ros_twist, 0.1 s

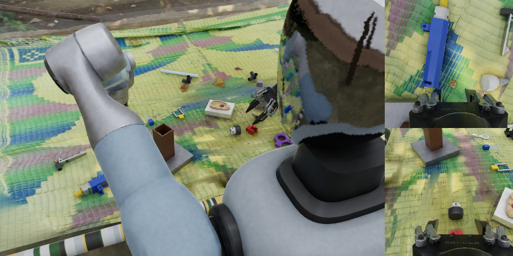R 621 -240 70, 7 67 -74, 99 -11 0, 67. L 614 221 76, 2 5 -100, 90 43 4, 42. Camera -243 272 883, 71 -24 -66, -32 -95 0

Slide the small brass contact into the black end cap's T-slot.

right_twist: {linear: {x: -0.001, y: 0.008, z: -0.034}, angular: {x: 0.00, y: 0.00, z: 0.00}}
right_gripper: {position: 0.068}
left_twist: {linear: {x: 0.003, y: 0.001, z: -0.011}, angular: {x: 0.00, y: 0.00, z: 0.00}}
left_gripper: {position: 0.042}
